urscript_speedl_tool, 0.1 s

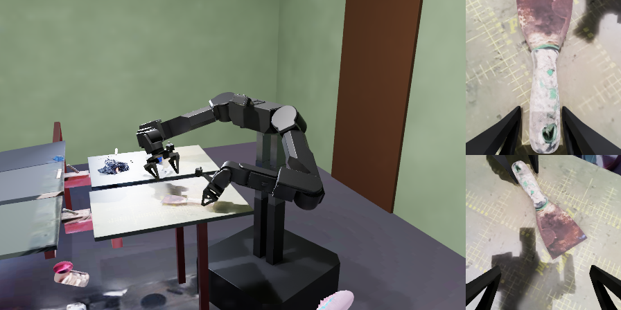R -272 699 1679, 40 83 -38, -68 -1 -73, 99. L -110 773 1582, -55 83 12, 21 0 98, 46. Base. Camera 794, 0 34 94, 100 0 0

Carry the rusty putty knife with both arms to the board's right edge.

speedl(in_tool([0.000, 0.000, 0.000, 0.00, 0.00, 0.00]), a=5) # right
rq_move(2) # right
speedl(in_tool([0.000, 0.000, 0.000, 0.00, 0.00, 0.00]), a=5) # left
rq_move(167) # left
set_base([0.000, 0.000, 0.00])
